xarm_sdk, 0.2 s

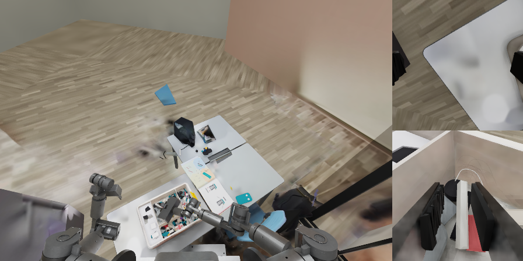R 414 247 63, 38 74 -56, 88 -47 -2, 23. L 419 539 212, 1 0 -100, 2 -100 0, 96. Camera -51 -19 1431, 66 -1 -75, -1 -100 1
right.set_servo_cartesian([413.8, 247.3, 63.2, -178.1, -56.1, 60.2])
right.set_gripper_position(205)
left.set_servo_cartesian([419.0, 538.7, 212.0, -179.7, -0.6, 1.3])
left.set_gripper_position(850)

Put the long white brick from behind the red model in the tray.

right.set_servo_cartesian([414.1, 247.1, 63.1, -178.3, -56.2, 60.4])
right.set_gripper_position(203)
